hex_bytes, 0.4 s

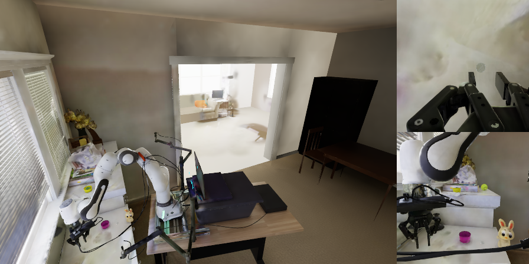R -786 1158 883, 4 100 1, -55 3 -84, 34. Camera 1011, 0 37 93, 100 0 0

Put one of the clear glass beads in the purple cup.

80D80E8297F07F57F39B8
